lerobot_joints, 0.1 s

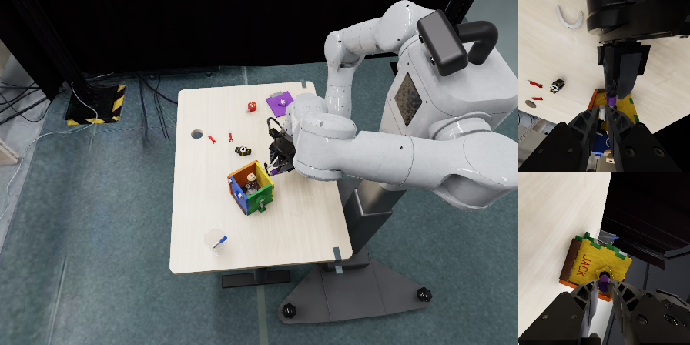R joints -69 -44 -13 -86 -35 50 -58, 316 -104 88, 88 48 0, -18 33 93, 18. L joints -6 -103 38 -92 -14 41 -47, 334 -111 126, 34 4 -94, -43 89 -12, 9. Camera 428 470 1071, -4 -50 -86, -100 9 0
{"right_j1.pos": -69.1, "right_j2.pos": -44.3, "right_j3.pos": -12.6, "right_j4.pos": -85.6, "right_j5.pos": -35.0, "right_j6.pos": 50.3, "right_j7.pos": -58.2, "right_grip.pos": 23, "left_j1.pos": -6.2, "left_j2.pos": -102.9, "left_j3.pos": 38.5, "left_j4.pos": -91.7, "left_j5.pos": -14.3, "left_j6.pos": 41.4, "left_j7.pos": -47.1, "left_grip.pos": 11}

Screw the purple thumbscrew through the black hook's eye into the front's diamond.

{"right_j1.pos": -69.1, "right_j2.pos": -44.6, "right_j3.pos": -12.5, "right_j4.pos": -85.3, "right_j5.pos": -34.8, "right_j6.pos": 50.1, "right_j7.pos": -58.3, "right_grip.pos": 0, "left_j1.pos": -5.7, "left_j2.pos": -102.6, "left_j3.pos": 38.1, "left_j4.pos": -91.7, "left_j5.pos": -13.7, "left_j6.pos": 41.5, "left_j7.pos": -47.5, "left_grip.pos": 0}
